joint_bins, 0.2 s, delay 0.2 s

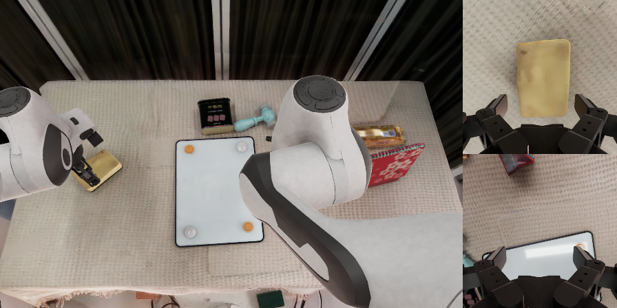R joints 12 12 10 -124 -4 136 70, 521 -45 160, 1 -2 -100, -100 1 -1, 85. L joints 14 20 7 -132 -5 152 17, 490 442 53, 0 0 -100, -60 -80 0, 85. Camera 260 47 847, 39 4 -92, 15 -99 3

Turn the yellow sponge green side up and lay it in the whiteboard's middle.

128 128 128 128 128 128 128 254 128 128 128 128 128 128 128 255
